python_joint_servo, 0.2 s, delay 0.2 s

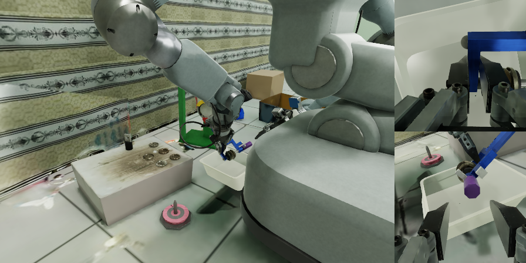R joints -87 59 14 68 20 37 -63, 161 -111 108, 25 93 -26, 94 -30 -17, 39. L joints 28 -44 74 -107 -94 1 -41, 233 54 79, 27 -32 -91, -25 -93 25, 10. Camera -261 684 518, 64 -65 -40, -71 -70 0
right.servo_j([-1.526, 1.026, 0.248, 1.195, 0.341, 0.648, -1.092])
right.gripper.move(0.039)
left.servo_j([0.488, -0.766, 1.299, -1.870, -1.635, 0.026, -0.714])
left.gripper.move(0.010)

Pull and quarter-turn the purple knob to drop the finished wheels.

right.servo_j([-1.466, 1.123, 0.220, 1.171, 0.232, 0.613, -1.041])
right.gripper.move(0.040)
left.gripper.move(0.000)
